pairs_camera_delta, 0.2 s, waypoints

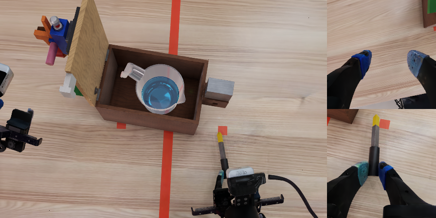R 125 127 774, -10 -56 82, 99 -13 4, 13. L -251 2 657, 13 -25 96, 95 32 -4, 48. Camera 819, 0 -24 -97

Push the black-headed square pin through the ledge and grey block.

R: position x=+5 y=+2 z=-4 rotation rx=-0.4 ry=+0.8 rz=+0.6 grip=-13 | L: position x=+1 y=-1 z=+0 rotation rx=+0.1 ry=-0.3 rz=-0.1 grip=+1
